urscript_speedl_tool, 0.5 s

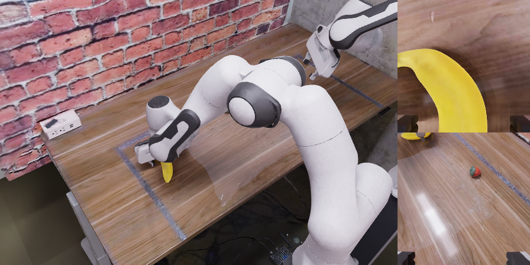R 413 792 1078, -41 91 -1, -3 0 100, 78. L -121 1023 835, 0 100 0, 91 0 42, 78. Camera 1046, 0 73 69, 100 0 0

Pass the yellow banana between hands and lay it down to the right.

speedl(in_tool([0.000, -0.001, -0.002, 0.00, 0.01, 0.00]), a=5) # right
rq_move(0) # right
speedl(in_tool([0.000, 0.000, -0.001, 0.00, 0.00, 0.00]), a=5) # left
rq_move(0) # left
